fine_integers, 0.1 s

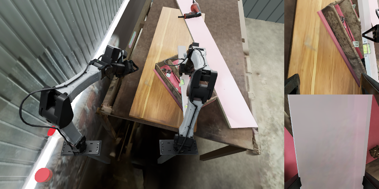R 452 -357 113, 13 -2 -99, -7 -100 1, 57. L 388 -10 245, 41 -63 -66, -13 -76 64, 67. Camera -145 -45 922, 48 -2 -87, -1 -100 2
45203,-35665,11342,31178,-1063,2031,5688,38764,-987,24513,23635,362,5720,6712

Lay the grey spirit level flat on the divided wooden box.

45334,-35414,11436,31263,-1183,2104,2305,38782,-980,24531,23642,369,5737,6768
